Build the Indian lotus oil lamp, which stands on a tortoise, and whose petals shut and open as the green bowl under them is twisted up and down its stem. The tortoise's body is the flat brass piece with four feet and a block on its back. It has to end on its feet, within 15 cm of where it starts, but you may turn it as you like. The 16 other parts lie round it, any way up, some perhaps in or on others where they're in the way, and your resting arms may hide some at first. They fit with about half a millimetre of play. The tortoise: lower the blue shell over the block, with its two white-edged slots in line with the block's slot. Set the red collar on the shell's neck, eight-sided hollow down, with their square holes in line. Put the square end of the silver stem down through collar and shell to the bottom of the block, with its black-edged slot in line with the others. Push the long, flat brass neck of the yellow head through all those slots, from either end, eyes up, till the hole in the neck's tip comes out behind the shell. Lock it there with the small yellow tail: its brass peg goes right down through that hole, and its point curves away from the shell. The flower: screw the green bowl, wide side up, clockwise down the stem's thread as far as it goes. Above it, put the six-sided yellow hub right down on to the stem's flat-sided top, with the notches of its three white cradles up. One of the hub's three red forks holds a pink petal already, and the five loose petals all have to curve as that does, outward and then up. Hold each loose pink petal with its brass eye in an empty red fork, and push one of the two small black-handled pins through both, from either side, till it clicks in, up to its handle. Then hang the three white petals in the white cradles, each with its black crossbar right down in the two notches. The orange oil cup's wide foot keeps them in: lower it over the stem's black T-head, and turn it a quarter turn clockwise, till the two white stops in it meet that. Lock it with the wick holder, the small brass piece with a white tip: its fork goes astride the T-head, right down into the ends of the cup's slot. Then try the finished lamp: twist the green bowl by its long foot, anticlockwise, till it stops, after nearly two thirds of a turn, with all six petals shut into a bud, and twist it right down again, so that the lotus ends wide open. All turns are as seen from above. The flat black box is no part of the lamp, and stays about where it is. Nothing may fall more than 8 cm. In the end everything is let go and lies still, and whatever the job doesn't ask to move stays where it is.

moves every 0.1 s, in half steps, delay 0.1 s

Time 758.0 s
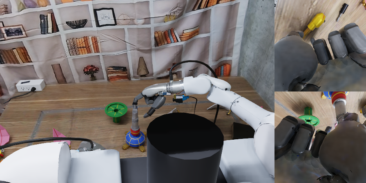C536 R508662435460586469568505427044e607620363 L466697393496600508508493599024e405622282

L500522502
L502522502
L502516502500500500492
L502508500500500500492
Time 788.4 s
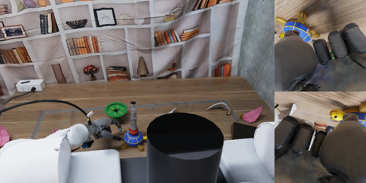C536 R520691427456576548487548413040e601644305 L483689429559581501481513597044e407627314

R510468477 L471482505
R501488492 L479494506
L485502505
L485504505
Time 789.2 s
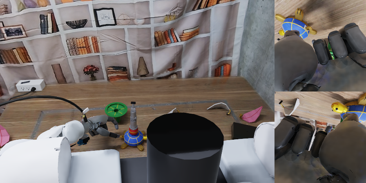C536 R521685423455575548487548413040e604642301 L479686429558582502480512597044e405625313

hold
hold
hold
hold
R507498495497486494487
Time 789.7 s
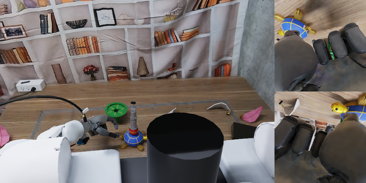C536 R521685423456575548487548413040e604642301 L479686429558582502480512597044e405625313

R513498489493472485487
R521492494496468481495
R517488496498466484500
R517490494497466486500
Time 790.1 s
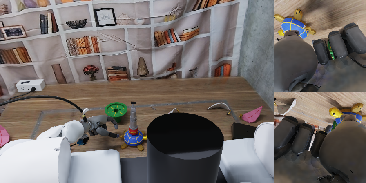C536 R523687420455582535509543410029e616636307 L479686429558582502479512597044e405625313

R519492494496466483500
R519496494496468483500
R521496496496468483500
R519500492496466481500
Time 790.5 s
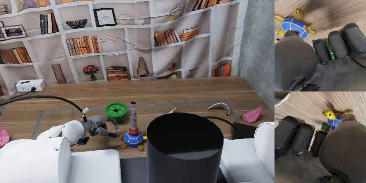C536 R526686417457587523532538413029e625627315 L479686429558582502479512597044e405625313

R519500492496468481500
R519500492496468483500
R517502490494466483500
R519500494494468483500
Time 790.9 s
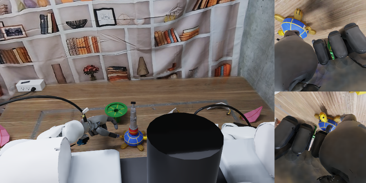C536 R529686413465593507559528425029e629620326 L479686429558582502480512597044e405625313

R519498496496468483500
R517498494494466483500
R515498493494468483500
R513496495495470485500
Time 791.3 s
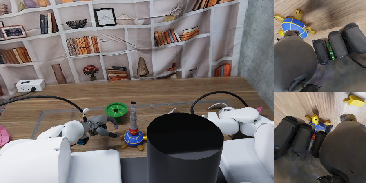C536 R532686410477597495579516441029e628617337 L479686429558582502480512597044e405625313

R513498495495474487500
R510498499497480490500
R510498499497482490500
R512498497495480489500
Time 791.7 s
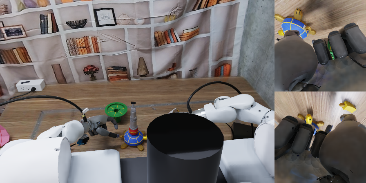C536 R534686408487599489589507456029e624615347 L479686429558582502480512597044e405625313

R512498499495480491500
R510498503499486494500
R506500505
hold
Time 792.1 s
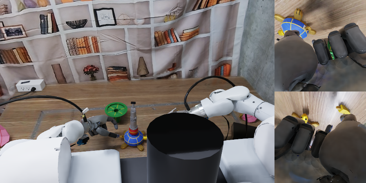C536 R536686408494599486594501466029e621615353 L479686429558582502480512597044e405625313

hold
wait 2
R499526494
R497552490
R495554485
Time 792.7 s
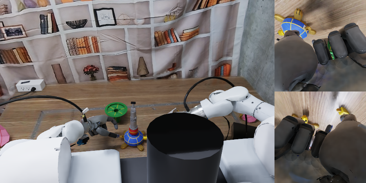C536 R536689408494599487594501467029e620615354 L479686429558582502480512597044e405625313

R497544490498504500500
R497530494
R499522494
R498518496e500496504
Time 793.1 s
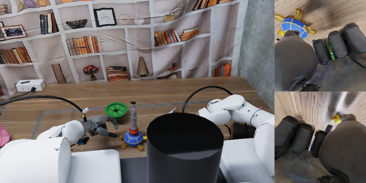C536 R535697406495599486594500466029e618619352 L479686429558582502480512597044e405625313

R500520496e499496506
R502518498
R498514500
R498506502500500500472
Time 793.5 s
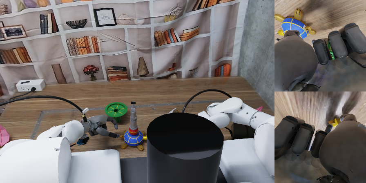C536 R535701405495599486594500466029e618619353 L479686429558582502480512597044e405625313

R500500502500500500472
R502494502500500500493
R502490500500500500493
R502480502500500500493
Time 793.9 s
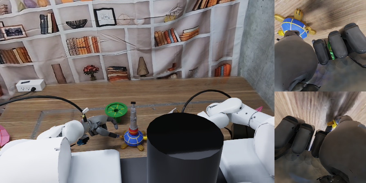C536 R535701405495599486594500465010e618619353 L479686429558582502480512597044e405625313

R500470502
R498464504
R498462504
R498476504
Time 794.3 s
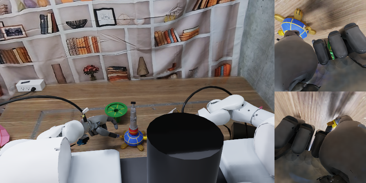C536 R535696405495599485594500466010e619617353 L479686429558582502480512597044e405625313

R500490504
R500496502
hold
hold
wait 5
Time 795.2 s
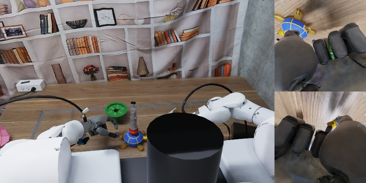C536 R535694405495599486594500466010e620616353 L479686429558582502480512597044e405624312

R480496502491504493493 L507486489511500511484
R459490504479508488493 L516470480522500524484
R449486509477508486493 L529468467523504526494
R458490514478510482493 L534472463521506526500
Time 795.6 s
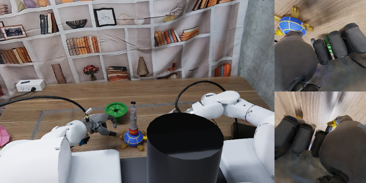C536 R529691406499597476592492462009e616617357 L479682428547587512478499598030e404624310

R458490514476510481493 L529478467521508526500
R456488514476508483493 L529480467522508524500
R460486518476508483493 L527486467524508524500
R462484522476510481493 L528490465524510524500
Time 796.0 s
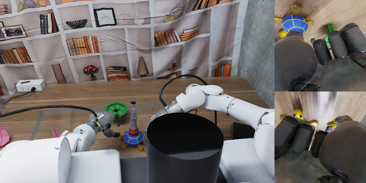C536 R520688408508591459588474459009e606617366 L483676424529592527485477596030e403623308

R480492516487506489493 L528494465522512524500
R495500508 L525496466520512524500
R504506500 L524498466520512524500
R502504498 L521500468522512524500
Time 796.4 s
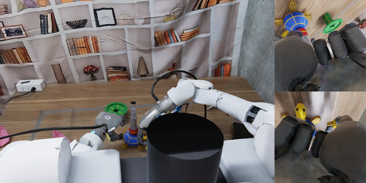C536 R516686411512587452584466459009e599616371 L487672419514589543498457590030e404624306

L521502468522514522500
R502504498 L521506468520516522500
L517508470520516524500
L517508470520518524500
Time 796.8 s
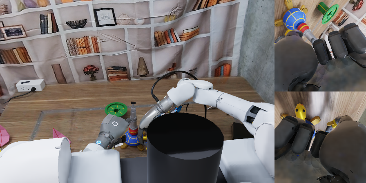C536 R516687411512587452584465459009e599616371 L491669414504581558516442580030e404624303

L517510470520518522500
L517512472522518522500
L517514472520520522500
L515516473518522522500
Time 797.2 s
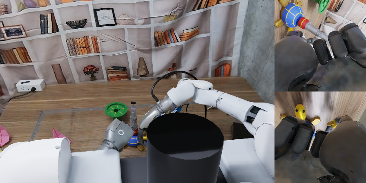C536 R516687411512587452584465459009e599616371 L495668409500570571536434566030e403623301

L514512477520522522500
L514512477520522522500
L512514477520522522500
L512514479520524522500
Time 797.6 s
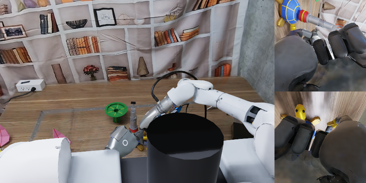C536 R516687411512587452584465459009e599616371 L498669404503558581556432547030e401621301

L512516479518524522500
L510516479518524522500
L512518479518526522500
L512520481516526522500
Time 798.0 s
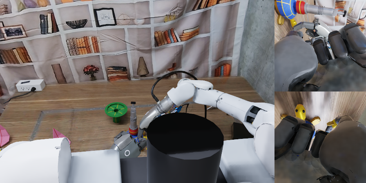C536 R516687411512587452584465459009e599616371 L502671400510547588573436526030e400619301

L510520483516526522500
L510520481516528520500
L510524483516528520500
L510524483516528522500
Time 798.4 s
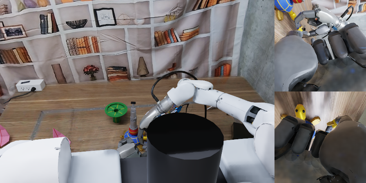C536 R516687411512587452584465459009e599616371 L505674395522538590584446502030e399617304

L514526485514526520500
L513524489512524517500
L509518493509516513500
L508512505505508507500
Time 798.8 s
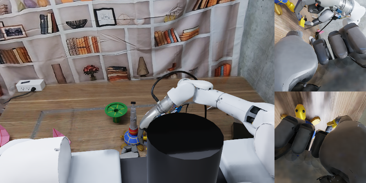C536 R516687411512587452584465459009e599616371 L508678391534532588589458481030e399617307

L509512511502506502500
L507514513502506502500
L505512515502504504500
L505512513502504504500
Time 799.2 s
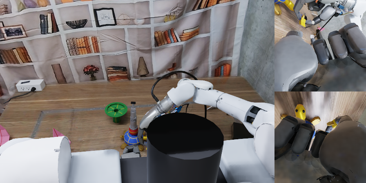C536 R516687411512587452584465459009e599616371 L509680393537531588589461476030e400619309

L507510511
L505510509502504502500
L504506504
L502502502
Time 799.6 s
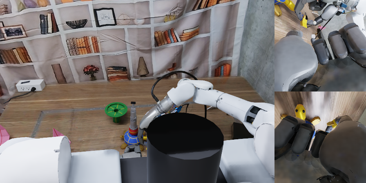C536 R516687411512587452584465459009e599616371 L510682395539531587589463473030e401620310

hold
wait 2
L510506521496498496500
L516510538495498491500
L516510542497498492500
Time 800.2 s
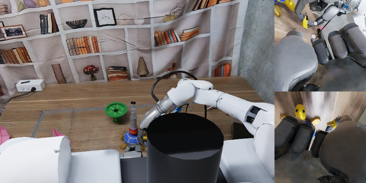C536 R516687411512587452584465459009e599616371 L511683397539531587588461474030e403622312

L508506525
L506504521500498496500
L508506521
L506506517
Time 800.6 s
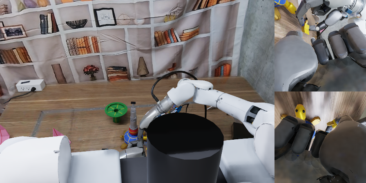C536 R516687411512587452584465459009e599616371 L513684402540531587587458475030e406626315

L505504513
L505504513
L505504513
L505504513
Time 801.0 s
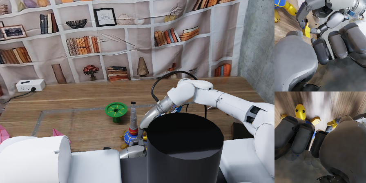C536 R516687411512587452584465459009e599616371 L515685405539530587587458475030e409628316

L507506513
L507506513
L503504508498500498472
L500502504498500500472
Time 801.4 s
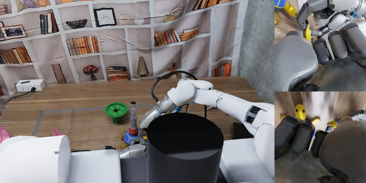C536 R516687410512587452584465459009e599616371 L516686407540530587587457475021e410629318

L500500502500500500490
L500500502500500500490
L500500500500500500490
L498500502
L498500502
L500500500
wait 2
R502500502500500500520
R504500502500500500520
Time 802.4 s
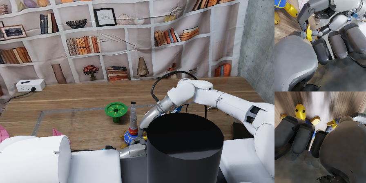C536 R516687410512587452584465459010e599616371 L516686407540531586587457475013e410629318

R499490506500500500513
R495480510
R492470517
R492464519
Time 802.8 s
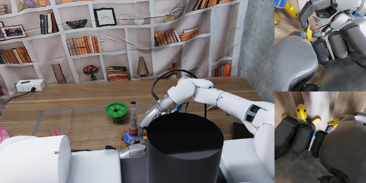C536 R517685412512586451584465459024e599615372 L516686407540531587587457475013e410629318

R491452529
R490442535
R491460525
R497484512e503484508
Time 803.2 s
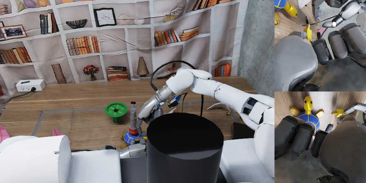C536 R515676416512586451584465459024e597611375 L516686407540531587587457475013e410629318

Re506490505
hold
hold
hold
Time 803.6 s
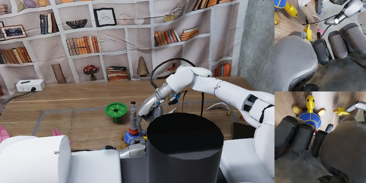C536 R515675417512587451584465459024e597610376 L516686407540531587587457475013e410629318

hold
L470498501494498497490
L440496502489496493490
L421498504488494495490
L445498505494494497490
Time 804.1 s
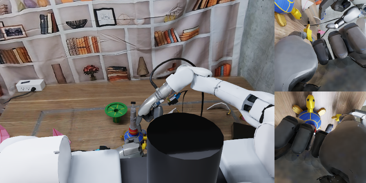C536 R515675417512587452584465459024e597610377 L509686407539534585586453479013e408627317

L447498503490494495490
Re508486505 L438494502483494490490
Re508484505 L423496504483492490490
R502504500 L453498503490496495490
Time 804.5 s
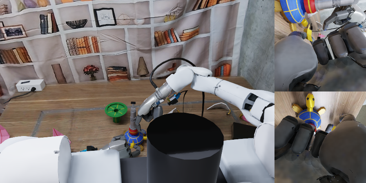C536 R515675417512587452584466459024e599609376 L497685408538540583584446488013e403622314

R493510469510500499500 L453500503488496495490
R488514440518498500500 L439494506481492488490
R483510430516494504500 L435496508483490490490
R473510431520494504500 L437496508479490490490
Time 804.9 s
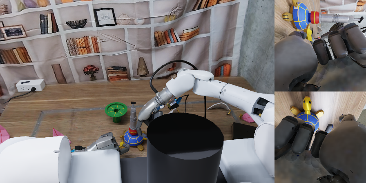C536 R515677412513590459584468456024e605610372 L486685409537547580580440498013e400618313

R473516431526496503500 L433494507475490487490
R474510437518494504500 L447492509483494492490
R470514439520492504500 L449494511481492490490
R471524447530496503500 L442490512474490483490
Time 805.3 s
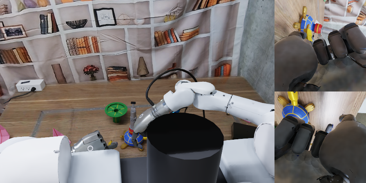C536 R510680401514596475585476453024e613613363 L474684410536556574574435514013e397614312

R460524440530494503500 L436492516471488485490
R453522445528492503500 L440490518471488485490
R453522463530492503500 L448490517471488485490
R452526473530492503500 L452490517471486485490
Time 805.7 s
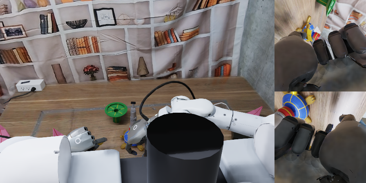C536 R504685396514599501586488450024e615619357 L463683412538567564564431535013e395610312

R453528487528492503500 L460490520472486483490
R454530497526492503500 L464490518472488483490
R460532518526492501500 L474490519473488485490
R462534534524494500500 L482490520475488487490
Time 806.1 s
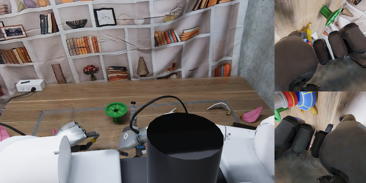C536 R495689398513596525588501453024e611625354 L456682415542575552551434555013e395608313

R475528528516496500500 L490490515483494490490
R490518503 L492490517481492488490e506510501
R497510492 L494490523475488485490e506514501
R497506492 L502488522472488481490
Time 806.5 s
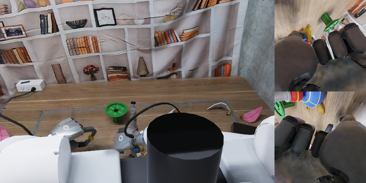C536 R491692403513593535589505454024e607628354 L454681418545579541541440569013e395608314

R497506492 L504490522472488481490
R497506492 L512488523472488483490
R500504496 L517486526472488483490
L528486525472488483490
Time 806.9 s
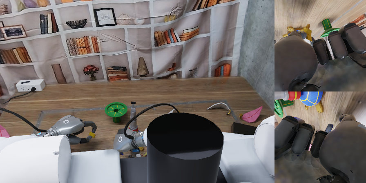C536 R491692402512593535589505455024e607628354 L455681422552581528526454585013e396609316

L536488526472488483490
L546488525472488483490
L552488525472488481490
L562490524472490481490
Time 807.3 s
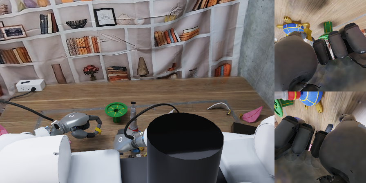C536 R491693402512593534589505455024e607628354 L462679427560578516512471595013e397611318

L570490527472490483490
L574490524477492486490
L569492517483494488490
L557496514487494491490
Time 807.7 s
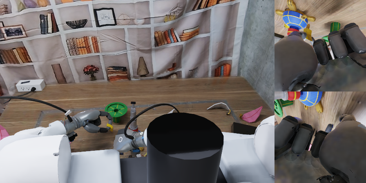C536 R491693402512593534589505455024e607628354 L474678432568574506503489599013e399614320

L535494510493496493490
L528502505496498496490
L524510504496498498490
L524512502494500495490
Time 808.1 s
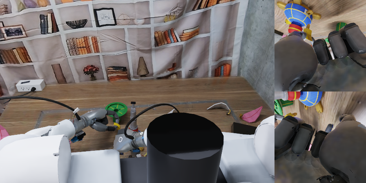C536 R491693402512593534589505455024e607628354 L481679433570571504500495600013e401617322

L516508504
L506508505
L502510502
L500512502
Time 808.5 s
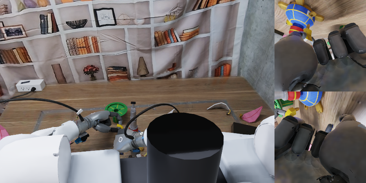C536 R491693402512593534589505455024e607628354 L484681434571570502500497600013e403619323

L500514502
L500514502e508514497
L500508500
L500500502
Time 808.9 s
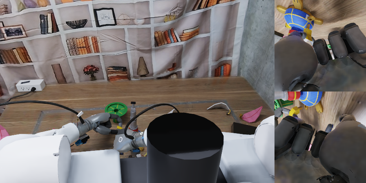C536 R491693402512593534589505455024e607628354 L484684433571570502500497600013e405621324

hold
L500496502
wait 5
L500504500
L500508500
L500512502
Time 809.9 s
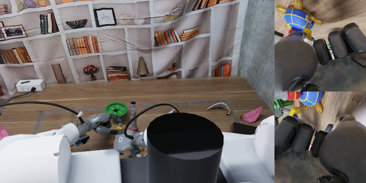C536 R491693402512593534589505455024e607628354 L484684434571570502500497600013e405621323

L502514502
L502514500
L502510500
L500508500
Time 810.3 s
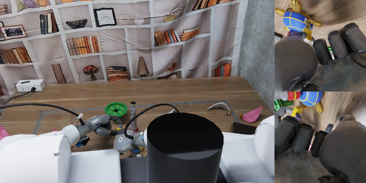C536 R491693402512593534589505455024e607628354 L484687434571570502500497600013e406622324

L502508500
L502510500
L502510500
L500510500
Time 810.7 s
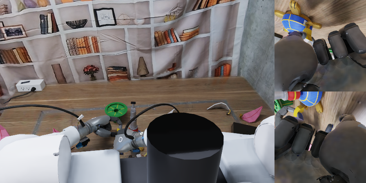C536 R491693402512593534589505455024e607628354 L484688434571570502500497600013e407623324

L500510500
L500512500
L500512500
L500512500
